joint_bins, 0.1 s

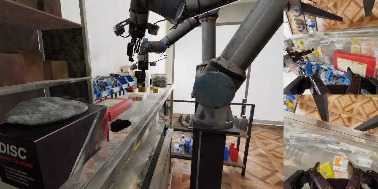R joints 100 -85 123 -127 -90 -4, 415 -105 100, 0 0 -100, -25 97 0, 76. L joints 79 -119 133 -130 -118 -17, 363 252 293, 31 -53 -79, 9 84 -54, 74. Camera 105 1018 264, 27 -94 -19, -96 -27 0

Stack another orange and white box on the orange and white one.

128 129 128 127 128 130 221 128 128 128 128 128 128 213
